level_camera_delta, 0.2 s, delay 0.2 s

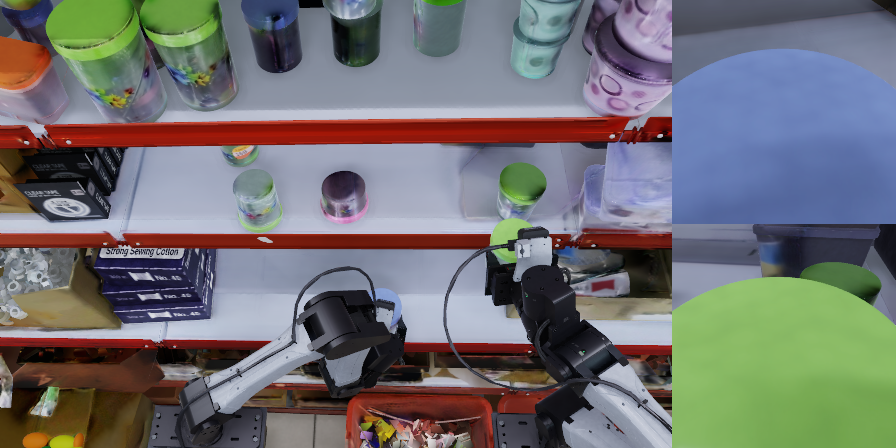R 240 920 497, -11 35 93, 99 0 12, 68. L 27 1283 540, 23 43 88, 97 1 -25, 81. Camera 1339, -5 85 52, 100 6 0

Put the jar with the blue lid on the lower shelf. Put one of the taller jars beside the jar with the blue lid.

R500500500500500500494 L498500502501499500493
